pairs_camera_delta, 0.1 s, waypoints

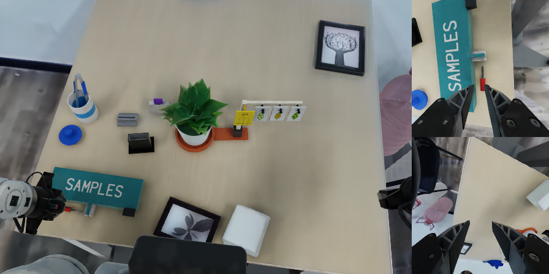R 409 120 799, -8 11 99, -98 19 -10, 43. L -385 179 950, 16 27 95, -20 95 -23, 20. Camera 988, 0 -43 -90

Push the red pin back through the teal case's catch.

R: position x=+0 y=+0 z=+0 rotation rx=+0.1 ry=-0.1 rz=+0.0 grip=-1 | L: position x=-2 y=+2 z=+5 rotation rx=-0.1 ry=+0.1 rz=+0.2 grip=+1
